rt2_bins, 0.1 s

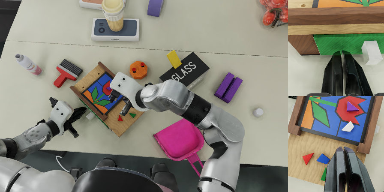R 279 69 101, 17 56 -81, 95 -32 -2, 0. L 246 207 32, 72 -50 -48, -57 -82 -1, 0. Camera 70 -22 728, 34 6 -94, 16 -99 0

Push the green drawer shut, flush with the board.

0 128 128 128 128 128 128 255 129 127 128 128 128 128 255
